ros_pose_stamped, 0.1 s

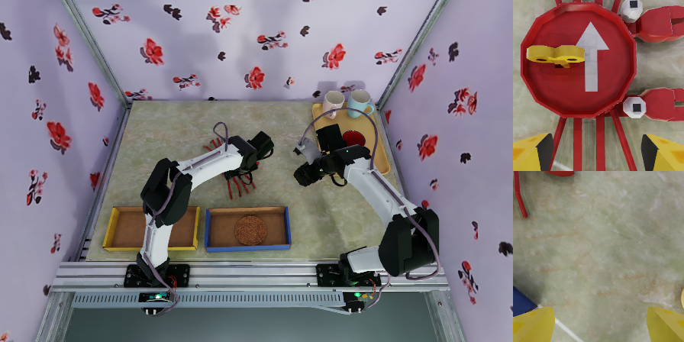R 303 -175 148, 36 31 -88, 65 -76 0, 61. L 354 60 84, 42 22 -88, 44 -90 -1, 59. Camera -174 2 949, 51 -1 -86, -1 -100 1
right_pose: {position: {x: 0.3031, y: -0.1748, z: 0.1476}, orientation: {x: -0.908, y: -0.339, z: -0.230, w: 0.086}}
right_gripper: {position: 0.0606}
left_pose: {position: {x: 0.3543, y: 0.0603, z: 0.0842}, orientation: {x: -0.944, y: -0.221, z: -0.239, w: 0.059}}
left_gripper: {position: 0.0593}

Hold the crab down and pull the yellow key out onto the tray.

right_pose: {position: {x: 0.3225, y: -0.1665, z: 0.1541}, orientation: {x: -0.865, y: -0.418, z: -0.243, w: 0.135}}
right_gripper: {position: 0.0617}
left_pose: {position: {x: 0.3230, y: 0.0618, z: 0.1161}, orientation: {x: -0.938, y: -0.230, z: -0.248, w: 0.074}}
left_gripper: {position: 0.0524}
